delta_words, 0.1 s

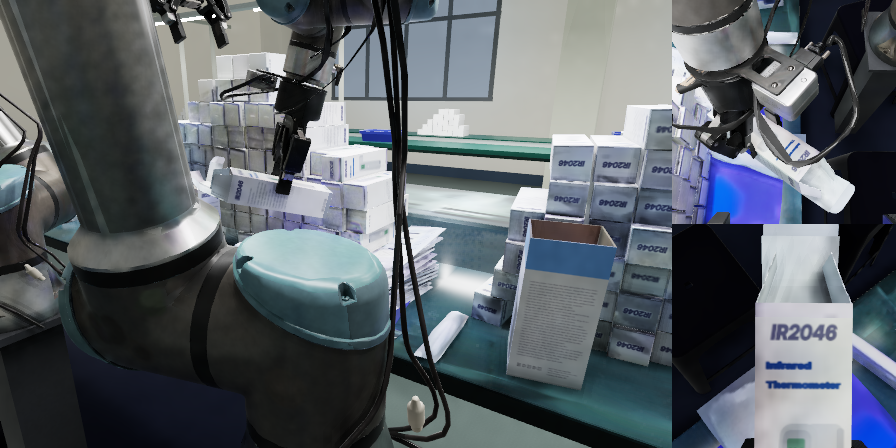R -94 142 716, -27 96 1, -31 -10 95, 48. L -212 -81 741, 29 94 -19, -54 0 -84, 81. Camera 347, 0 29 96, 100 0 0

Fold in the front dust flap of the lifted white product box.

R right 6 up 86 near 42 tipnear 2 cw 25 tipleft 16 close 1 L right 0 open 1
